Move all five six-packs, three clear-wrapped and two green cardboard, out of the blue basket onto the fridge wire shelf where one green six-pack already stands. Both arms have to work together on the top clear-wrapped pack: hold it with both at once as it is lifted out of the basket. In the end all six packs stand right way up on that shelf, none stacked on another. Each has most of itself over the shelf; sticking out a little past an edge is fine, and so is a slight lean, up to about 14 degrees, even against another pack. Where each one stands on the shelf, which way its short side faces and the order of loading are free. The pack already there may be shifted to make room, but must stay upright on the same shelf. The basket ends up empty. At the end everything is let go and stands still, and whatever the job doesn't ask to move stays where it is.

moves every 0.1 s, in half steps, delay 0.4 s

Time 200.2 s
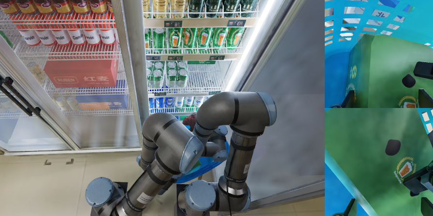C558 R544803357452588497412453508088 L533802348515584552577457547088

R497500497 L510494504
R497500497 L510494504
R497500497 L510494504
R497500497 L510494504
R497500497 L510494504
R497500497 L510494504
R499500496 L512494504
R501498497 L515494505
R501500497 L517494506
R504500499 L518494508
R501498497 L517492506
L516492507
R497498497 L518492508
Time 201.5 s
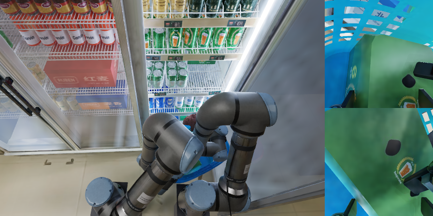C558 R544803357452588497412453508088 L533802348515584552577457547088

R495498498 L518490508
R492492497 L516484508
R492486497 L516478507
R492476497 L516468507
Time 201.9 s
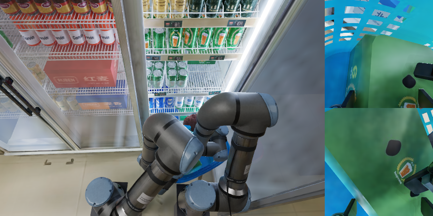C558 R545803357452588497412453509088 L534802348515584552577457547088

R493472494 L516462507
R491464493 L513454506502502495500
R491460493 L513448506502502495500
R493454492 L513444506502502495500
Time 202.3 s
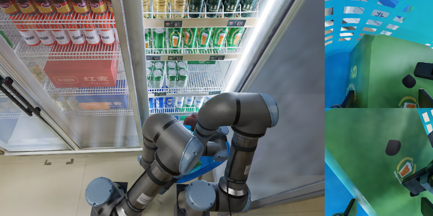C558 R545802358453588497412453508088 L534802348515584552577457547088

R493450494 L513440506502502495500
R493448494 L513438506504502494500
R493446494 L511436506504502494500
R493446494 L511434506504502494500
